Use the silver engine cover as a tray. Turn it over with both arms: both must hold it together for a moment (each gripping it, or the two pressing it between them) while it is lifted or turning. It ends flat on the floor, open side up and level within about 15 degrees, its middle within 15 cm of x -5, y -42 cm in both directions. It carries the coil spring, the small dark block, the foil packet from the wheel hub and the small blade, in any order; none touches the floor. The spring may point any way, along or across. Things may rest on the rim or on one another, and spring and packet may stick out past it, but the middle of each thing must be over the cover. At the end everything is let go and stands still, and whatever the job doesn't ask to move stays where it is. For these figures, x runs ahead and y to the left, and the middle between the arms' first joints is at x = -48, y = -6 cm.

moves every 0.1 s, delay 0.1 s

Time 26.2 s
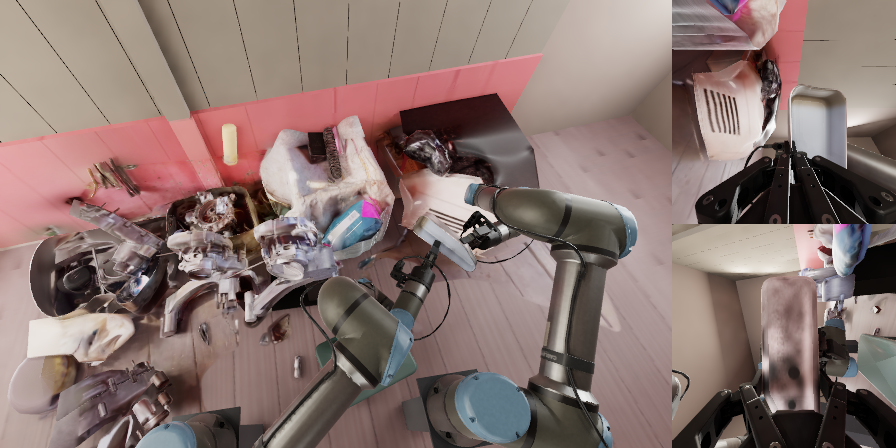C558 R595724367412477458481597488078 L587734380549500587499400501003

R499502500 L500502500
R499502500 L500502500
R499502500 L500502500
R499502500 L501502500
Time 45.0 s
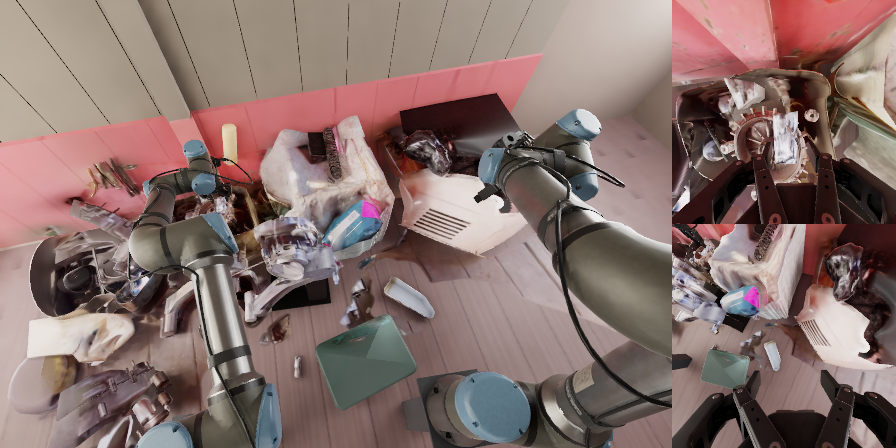C558 R611688394476596516580510559087 L375780453499600503598501517057

L500504498
L500503499
L501503499
L501503499
L501503499
L500503499
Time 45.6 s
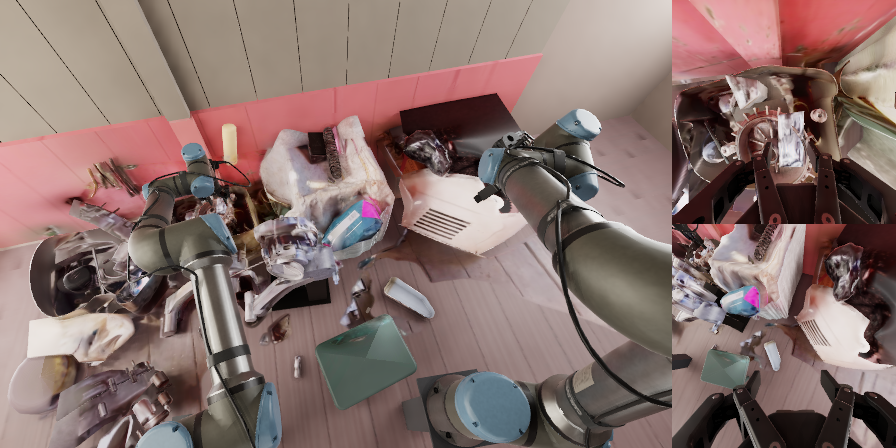C558 R611688394476596516580510559087 L374782453499600503598501517057

hold
hold
hold
hold
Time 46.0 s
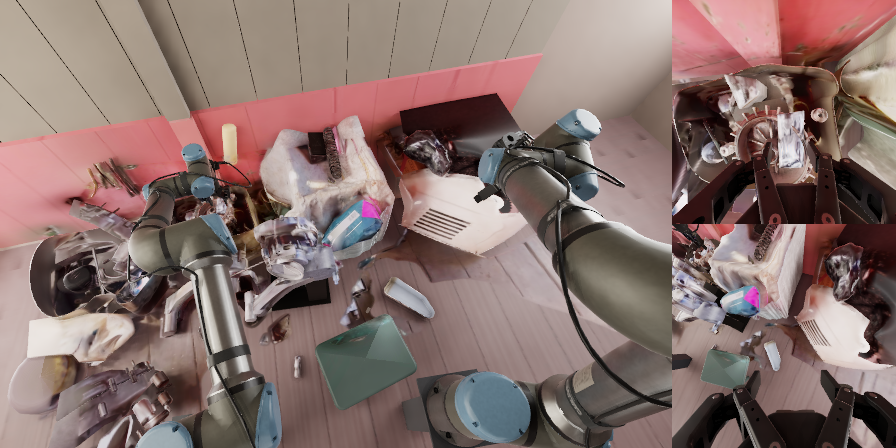C558 R611688394476596516580510559087 L374782452499600503598500517057

L500501500
L501502500
L501502500
L501502501
L501502501
L501503501
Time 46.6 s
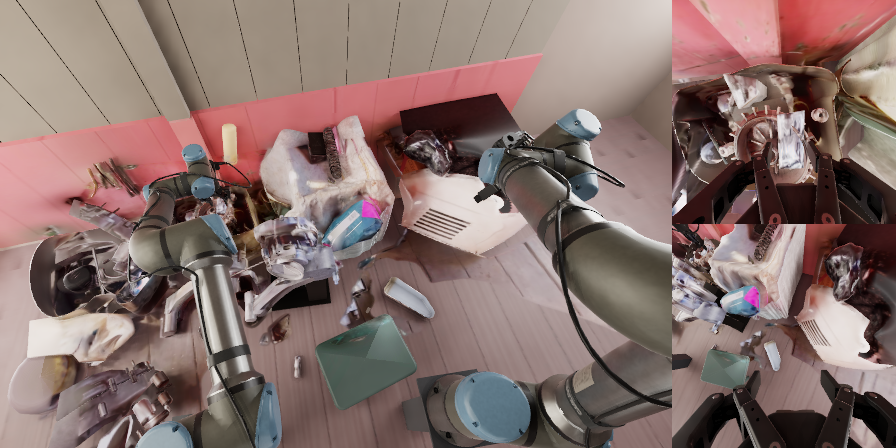C558 R611688394476596516580510559087 L374783453499600503598500517057

L502503500
L502503501
L502502501
L501503501
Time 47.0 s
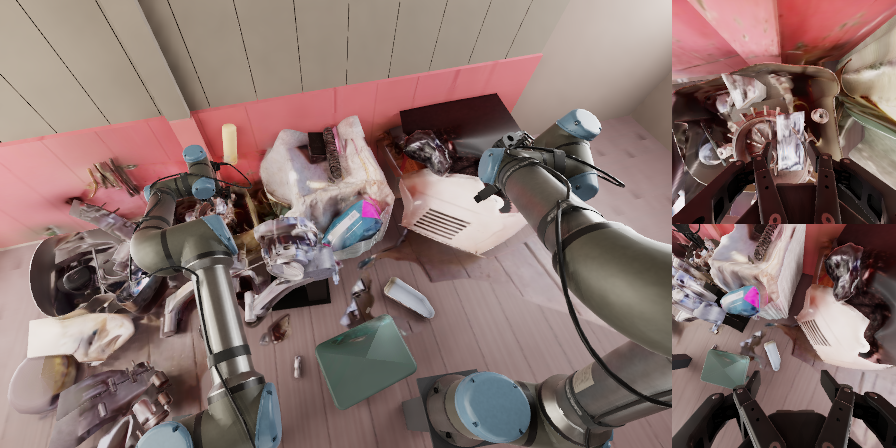C558 R611688394476596516580510559087 L374784453499600503598500517057

L501503500
L501504501500499500500
L501502501
L502503501
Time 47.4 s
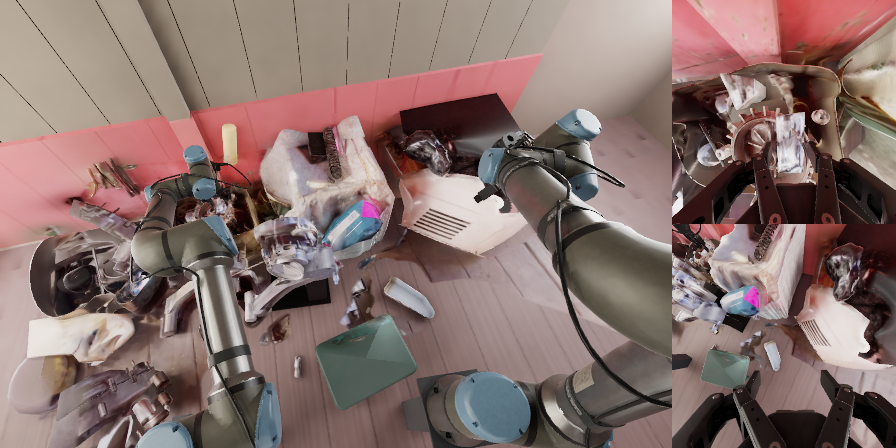C558 R611688394476596516580510559087 L374785453499600503598500518057

L502503500
L501503500
L501502500
L500502501
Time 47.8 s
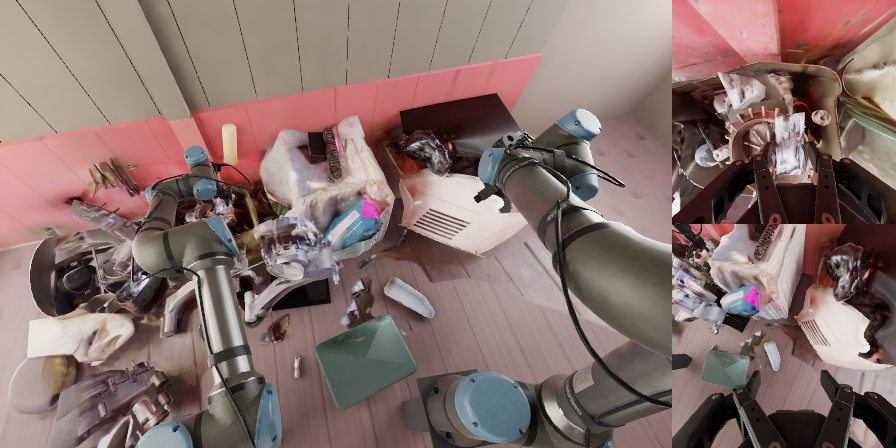C558 R611688394476596516580510559087 L374786453499600503598500518057

L500503501
L500503500
L501503499
L501502500
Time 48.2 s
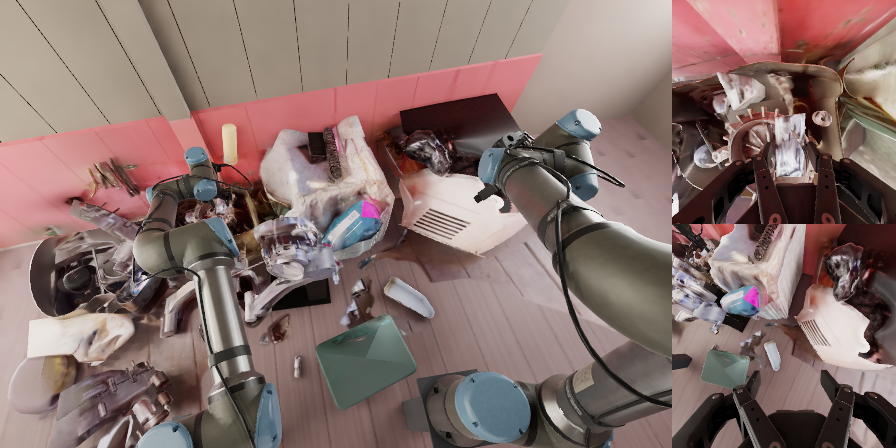C558 R611688394476596516580510559087 L374787453499600503598500518057

L500501501
L500502500
L501502500
L501502500
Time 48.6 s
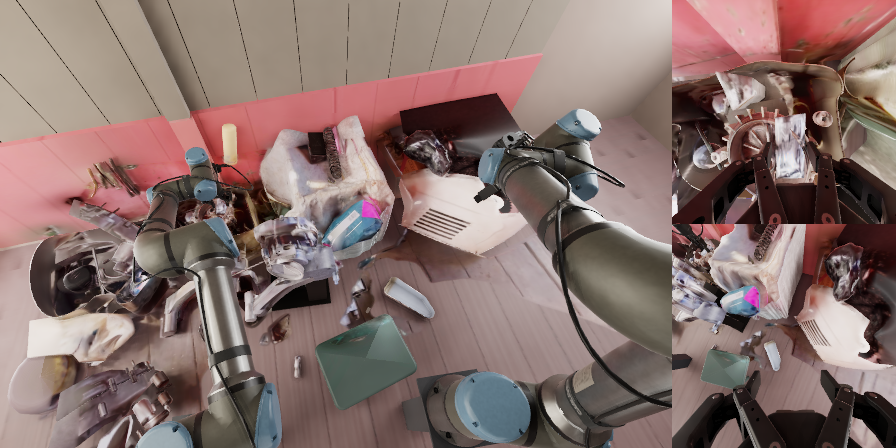C558 R611688394476596516580510559087 L374787453499600503598500518057

L501502500
L501502500
L500502500
L500503500
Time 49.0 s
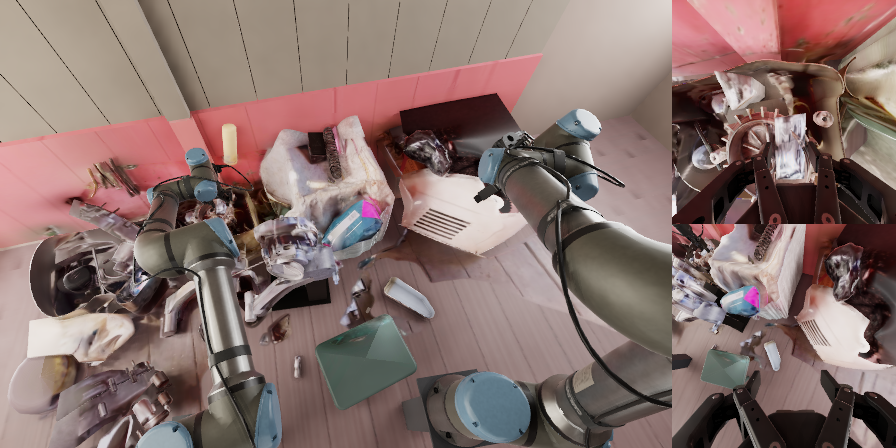C558 R611688394476596516580510559087 L374788453499600503598500518057

L500502501
L501503500
L500500500
L500500500
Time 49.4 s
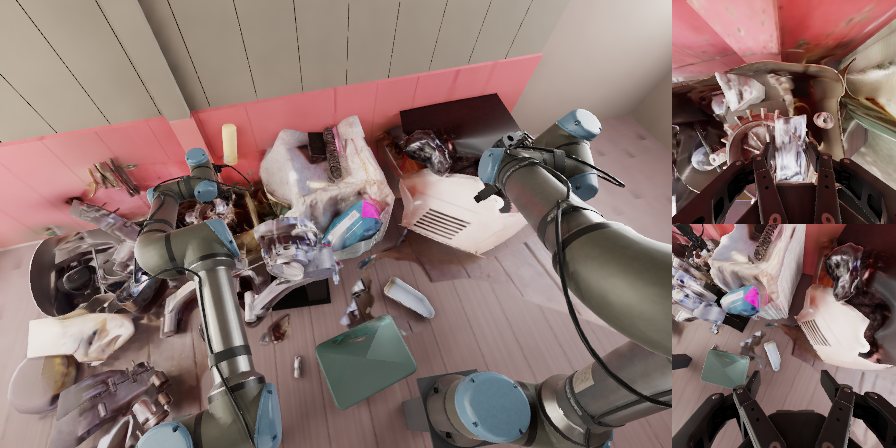C558 R611688394476596516580510559087 L374788453499600503598501518057

L500499500
hold
L500499500
L500498500
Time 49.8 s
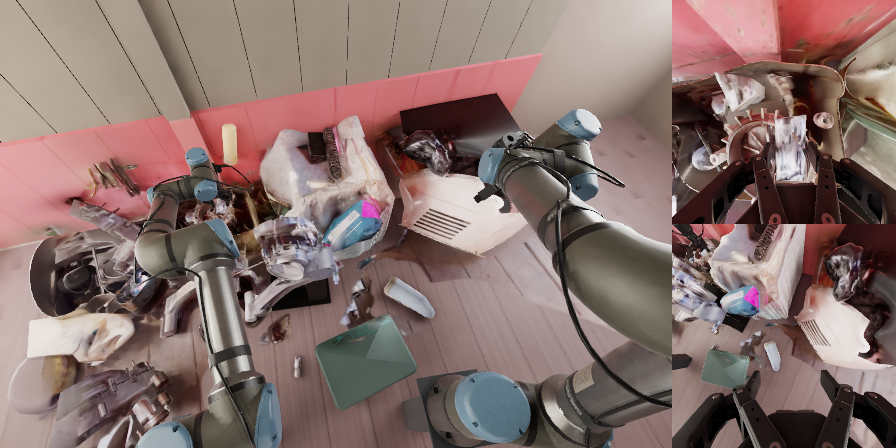C558 R611688394476596516580510559087 L374788453499600503598500518057

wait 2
L500498500
L500498500
L500498501
L500498501
L500498501
hold
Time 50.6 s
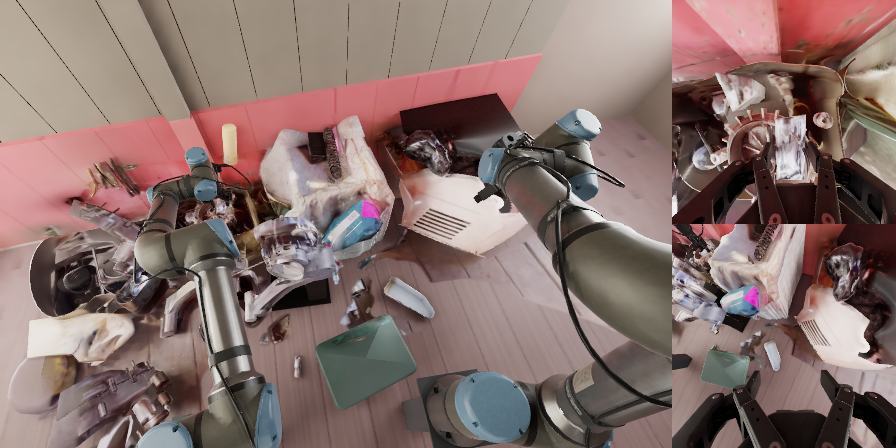C558 R611688394476596516580510559087 L374788453499600503598500518057

hold
L500499501501500500460
L500499501501500500460
L500500500500500500460
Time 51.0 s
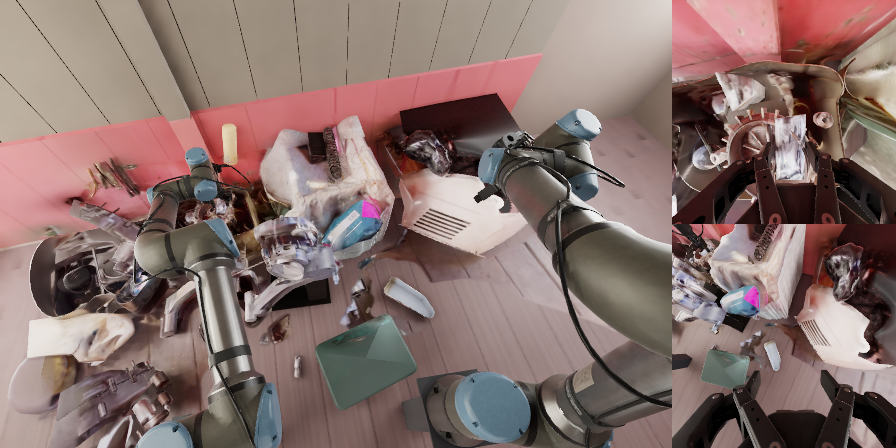C558 R611688394476596516580510559087 L374788453499600503598500518048

L500501500499500500460
L500502499500500500460
L501504498500500500460
L501502499
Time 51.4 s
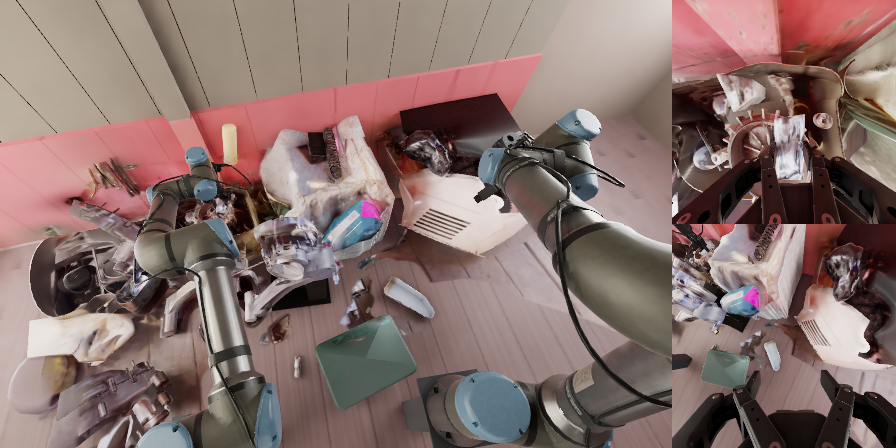C558 R611688394476596516580510559087 L374787454499600504598501518042

hold
hold
hold
hold
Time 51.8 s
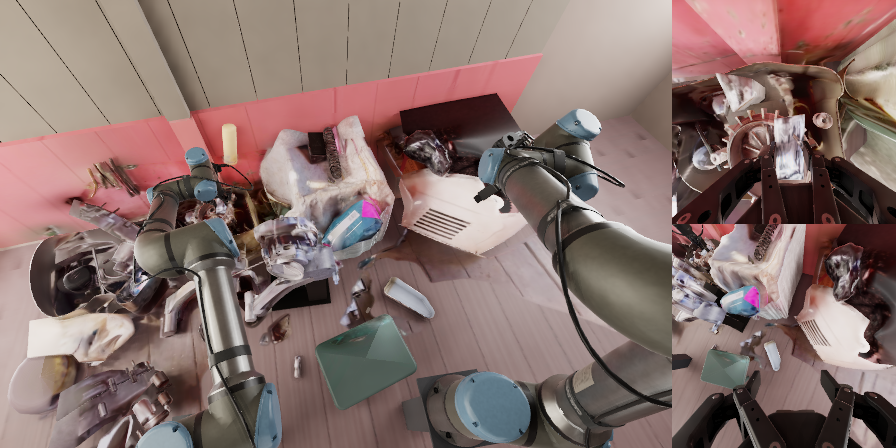C558 R611688394476596516580510559087 L374788453499600503598501518042

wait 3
L500492500
L500485500
L504470498500498501490
L508459498501496502490
L520450493502492502490
L528447490502491502490
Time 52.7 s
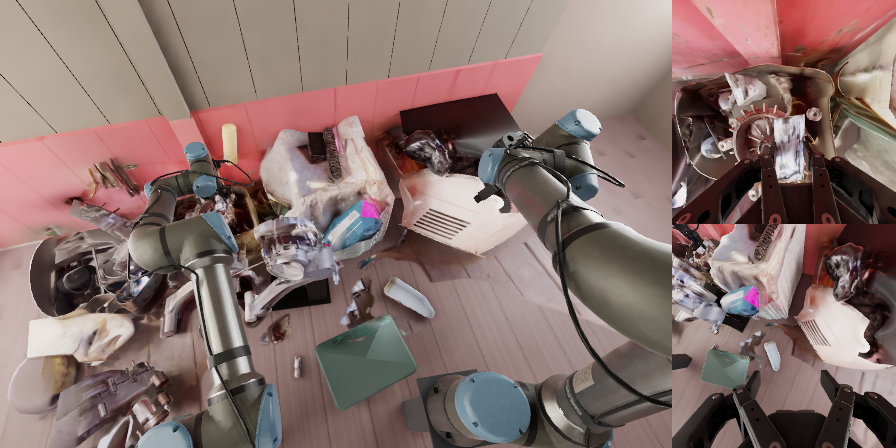C558 R611688394476596516580510559087 L377778452498600503598502521042

L538447486501490501490
L540448485501490501490
L543451483501490500490
L544451482501491500490
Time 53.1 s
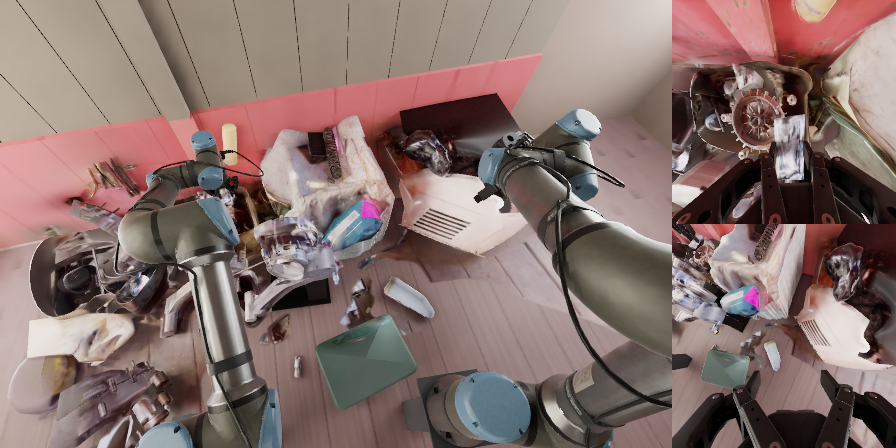C558 R611688394476596516580510559087 L390761447496600504594503533042

L545454482501491499490
L545455482501491499490
L546457480501491500490
L547456479501492500490
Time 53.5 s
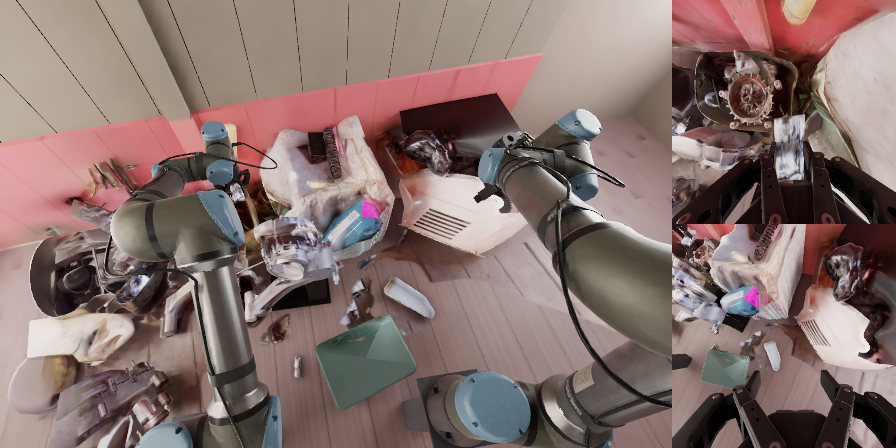C558 R611688394476596516580510559087 L406745440496600504590502544042

L548457477501492501490
L547457478501491500490
L547459477501491501490
L547459477501491501490
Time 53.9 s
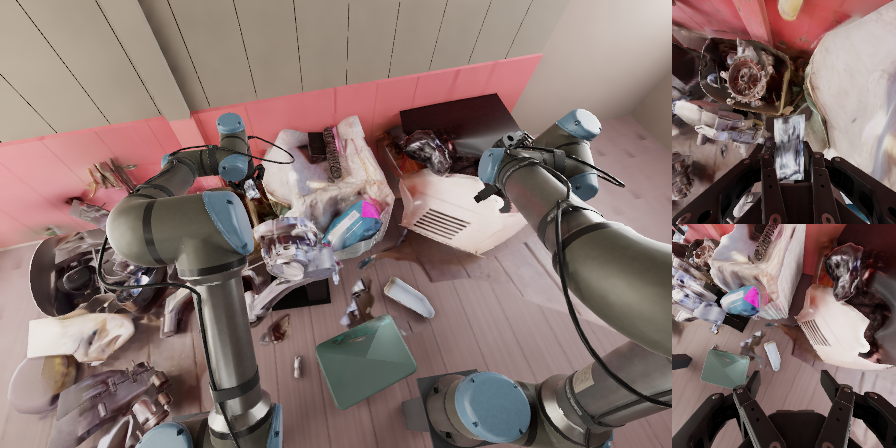C558 R611688394476596516580510559087 L424731432495600504584502553042

L547460476501492501490
L547460476502492501490
L547460475502492501490
L548459474502492501490
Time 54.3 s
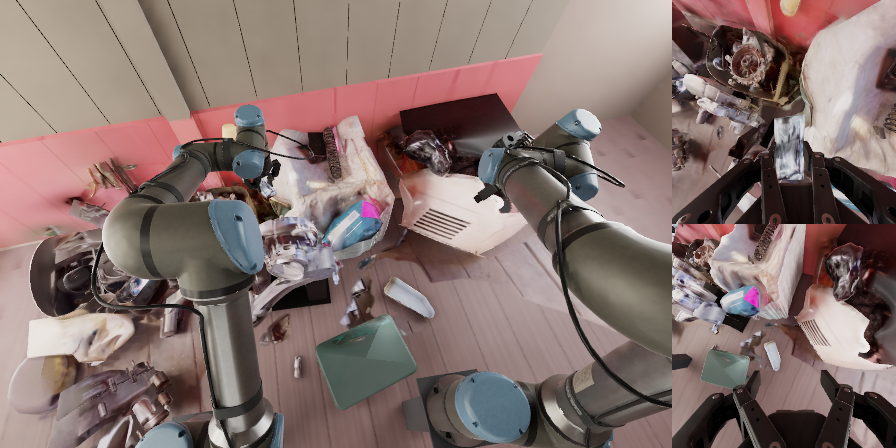C558 R611688394476596516580510559087 L441717423494600505578502562042

L547460473502492501490
L547461473502492501490
L547461472502492501490
L547461472502492501490
